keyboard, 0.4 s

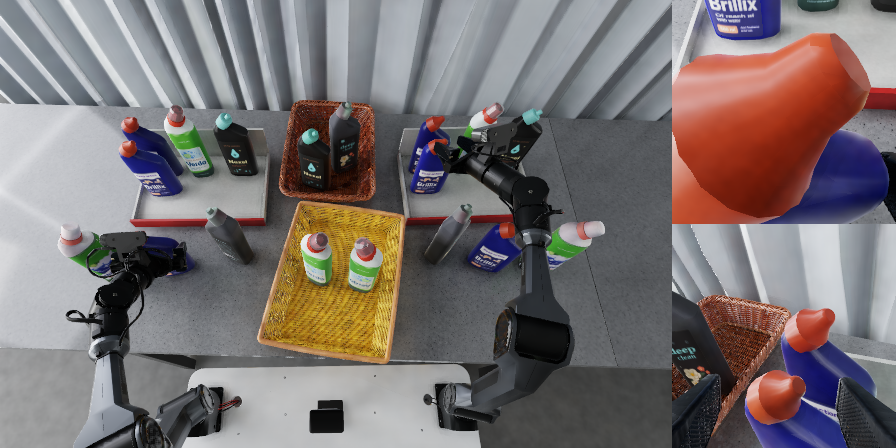R 261 684 529, -47 34 81, 88 22 42, 63. L -398 807 326, -6 65 76, 100 1 7, 99. Camera 926, 1 90 44, 100 -1 0

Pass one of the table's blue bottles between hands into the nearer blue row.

R> d1 r5 i1 L> d1 x53
